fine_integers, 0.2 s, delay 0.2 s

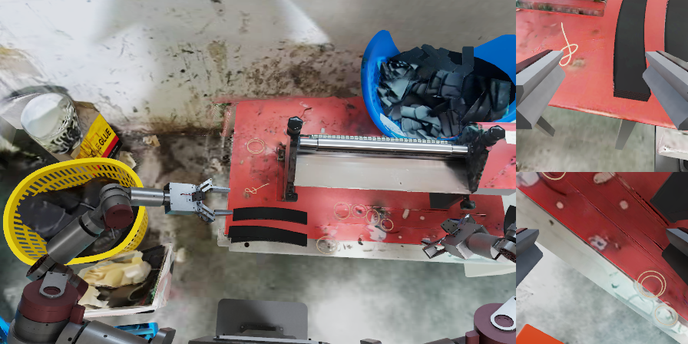R 319 -470 142, 32 0 -95, 61 -76 21, 82. L 402 130 70, 16 -81 -57, -98 -17 -3, 58. Camera 58 25 1250, 35 1 -94, 5 -100 0
31926,-47032,14223,28116,10312,4610,8248,40239,12956,6985,18018,-15357,9663,5799

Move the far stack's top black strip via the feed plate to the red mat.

31916,-47018,14211,28116,10299,4609,8248,39869,12650,6610,18057,-15382,9496,5723
